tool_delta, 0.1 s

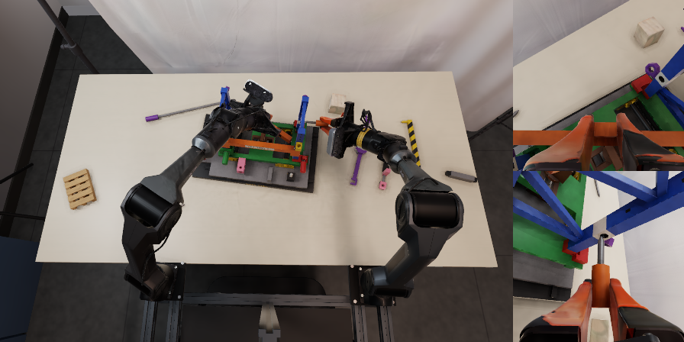R 180 837 441, -62 51 60, 8 -71 70, 17. L 0 800 453, 40 76 51, 79 0 -61, 18. Camera 980, -3 94 33, 100 3 0

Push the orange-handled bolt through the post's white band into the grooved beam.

R499501502499499503483 L500500500500500500482
